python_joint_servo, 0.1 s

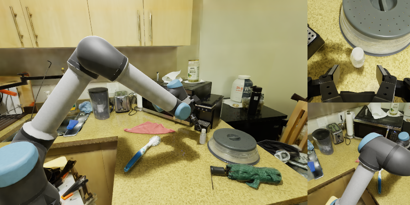R joints -195 -50 88 -155 -103 24, -122 -778 131, -33 -38 -86, -74 67 0, 58. Camera -520 -94 542, 71 -62 -33, -66 -75 -2
arm.servo_j([-3.395, -0.866, 1.529, -2.711, -1.802, 0.423])
arm.gripper.move(0.058)

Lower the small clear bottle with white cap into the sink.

arm.servo_j([-3.397, -0.854, 1.523, -2.716, -1.801, 0.421])
arm.gripper.move(0.057)
